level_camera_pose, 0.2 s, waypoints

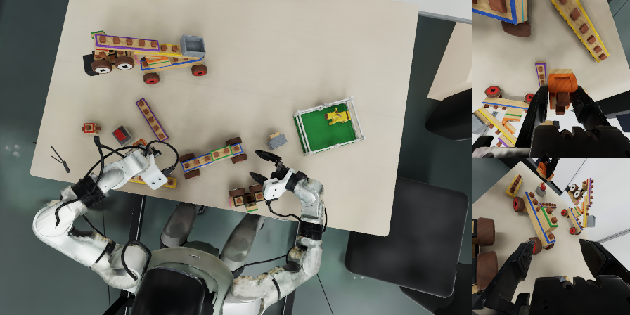R 59 801 39, -83 33 44, 16 -62 77, 71. L -253 803 67, -14 97 21, -84 0 -54, 31. Camera 935, 0 100 7, 100 0 0
R515700260417533544516438577071 L437701267486597521416500446031

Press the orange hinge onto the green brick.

R515700260417533544516438577072 L441697267490597524407499464000
